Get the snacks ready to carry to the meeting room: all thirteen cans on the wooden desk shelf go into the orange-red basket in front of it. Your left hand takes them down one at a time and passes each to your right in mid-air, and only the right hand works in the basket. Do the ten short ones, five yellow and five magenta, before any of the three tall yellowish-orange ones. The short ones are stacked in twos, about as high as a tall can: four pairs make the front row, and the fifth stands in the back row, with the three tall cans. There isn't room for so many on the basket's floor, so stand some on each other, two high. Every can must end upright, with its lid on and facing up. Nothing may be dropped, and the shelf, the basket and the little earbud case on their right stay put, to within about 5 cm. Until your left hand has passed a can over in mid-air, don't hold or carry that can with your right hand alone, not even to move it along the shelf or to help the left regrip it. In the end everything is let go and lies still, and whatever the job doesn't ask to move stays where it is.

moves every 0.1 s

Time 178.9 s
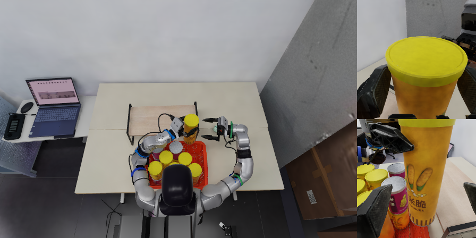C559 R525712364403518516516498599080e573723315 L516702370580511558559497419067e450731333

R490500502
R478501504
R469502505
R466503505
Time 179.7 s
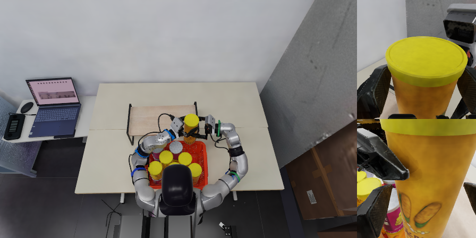C559 R511713366403518517516498599075e569725319 L516702370580511558559497419067e450731333

R495501500499500501474
R498500499499499501485
R498500500500500500487
R498500500500500500487
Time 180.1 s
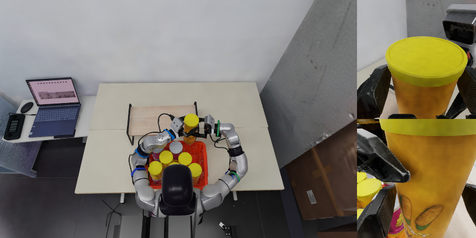C559 R510714366403518516516499599067e569725320 L516702371580511558559497419067e450731333

R498500500500500500487
L500499499500500500516
L499499499500500500516
L495500495500501501512
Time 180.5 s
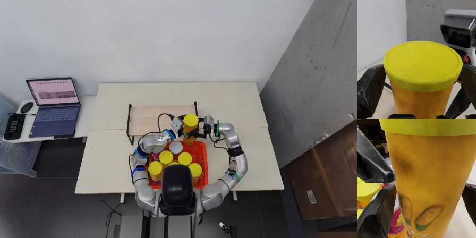C559 R510714367403518517517500599067e569725320 L515701370580510558559496419079e450731333

R500498499 L490502492
R502498497 L477503486
R503499495 L468505483499499501500
R504500496501499501490 L472504484
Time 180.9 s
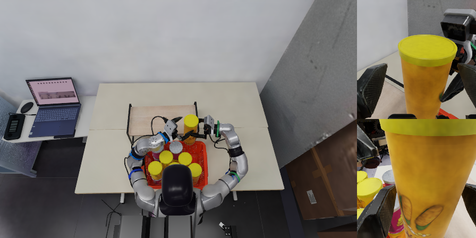C559 R510714366403519516516500599067e569725319 L509701367580510559560497420081e445732330

R504500496 L472505488499499501500
R505500495 L467507492499497502500
R506501494500499500490 L459509495499496502500
R504500495 L472506494
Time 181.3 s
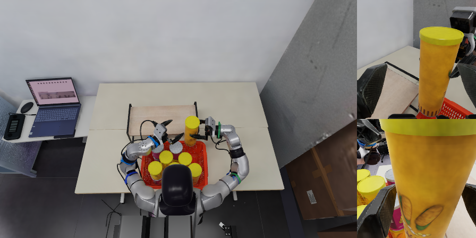C559 R511715364403518515515499599067e571726318 L496702364578510562563496422081e436734325

R505501494 L471506497500497501500
R507504492501499500490 L467508500499496502500e485507485
R508505489 L458510502499494502500e481508481
R505502492 L469507502499496502500
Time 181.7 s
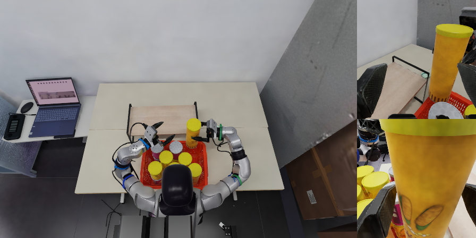C559 R513717361403519514514500599067e572727315 L485704362576510565565496424081e430736319

R506503490501498501490 L467507503500494502500
R507506489501497501490 L464509502499494502500
R509510486 L456511503499492503500
R506505489 L467508502499494502500
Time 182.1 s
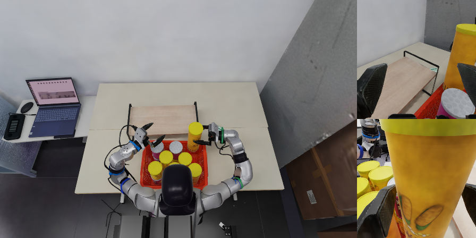C559 R516720358402518511512500599067e574728312 L473705362572511569569497428081e426738313

R505506489501498500490 L467507502499494502500e485500477
R505509489501497500490 L463510501498494502500e484500473
R506515488501497500490 L456509501499492502500
R504510491 L468505501500495501500
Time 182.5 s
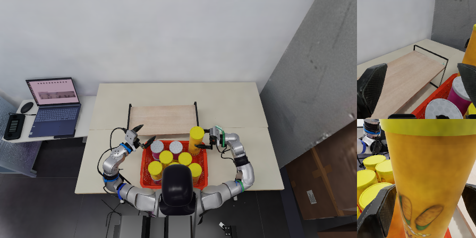C559 R517724354402518509509501600067e576730309 L463708362568512572573497432081e421739306

R503511492502498500490 L467504500500494501500
R502514492 L463507499499494502500
R502518491501498500490 L457509499498492502500
R501513493 L466506500499494502500
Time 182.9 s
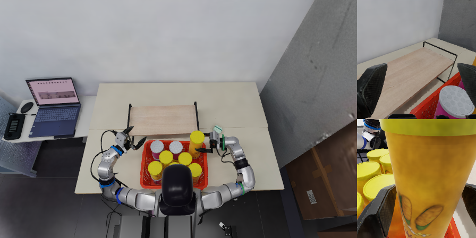C559 R518729351402517506507500600067e577732306 L451710361564513576577497436081e419740299

R501511496 L471504500499495501500
R500511497501499499490 L474505500498495501500
R500511497 L475506499498495502500
R500510497 L480506499498496502500
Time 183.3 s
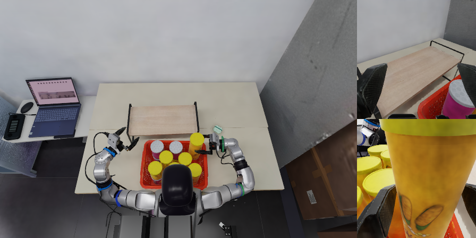C559 R518732350402517505505499600067e577734305 L441710360560512579580497440081e418739295

R500510497 L483506500498497502500
R500508498 L486506500498497501500
R500507498500499500490 L488506500498497501500
R500507498 L489505500498497502500
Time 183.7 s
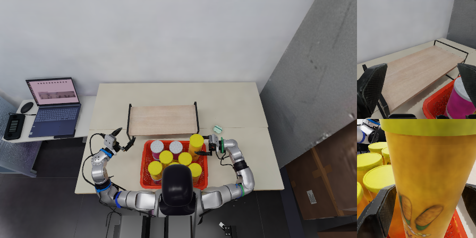C559 R517734349402517505504498600067e577735304 L438710360558511581581497442081e418739293

R501508499 L489506500497498502500
R502508499 L489507500497498502500
R502506499 L492506500498498501500
R502505500 L495505500498498501500
